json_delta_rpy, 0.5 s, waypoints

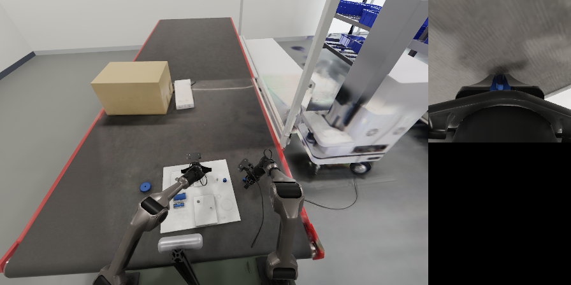R 439 -280 19, 17 23 -96, -79 61 0, 10. L 526 0 39, 65 3 -76, -1 100 4, 16. Camera -122 -68 925, 69 -4 -72, -8 -100 -2

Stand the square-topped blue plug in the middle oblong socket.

{"right": {"position": {"x": 0.2, "y": 0.8, "z": -0.3}, "rotation": {"roll": 0.2, "pitch": 0.3, "yaw": -0.7}, "grip": 0.00}, "left": {"position": {"x": 0.0, "y": 0.0, "z": -2.0}, "rotation": {"roll": 0.3, "pitch": 0.0, "yaw": 3.1}, "grip": 0.00}}
